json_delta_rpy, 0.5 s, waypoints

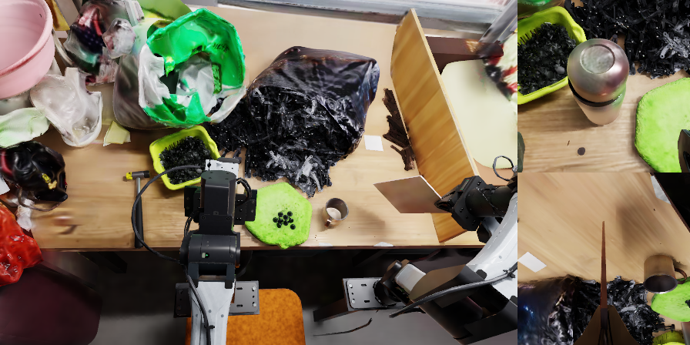R 159 -296 223, 36 16 -92, -72 68 -16, 3. L 191 207 219, 74 -4 -67, -6 -100 0, 97. Camera -110 200 854, 48 -10 -87, -4 -99 9

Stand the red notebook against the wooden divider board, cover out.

{"right": {"position": {"x": 21.0, "y": -20.1, "z": 2.9}, "rotation": {"roll": -17.9, "pitch": 16.6, "yaw": 38.9}, "grip": 0.00}, "left": {"position": {"x": 0.2, "y": 0.2, "z": -0.2}, "rotation": {"roll": 0.1, "pitch": 0.0, "yaw": -0.1}, "grip": 1.00}}
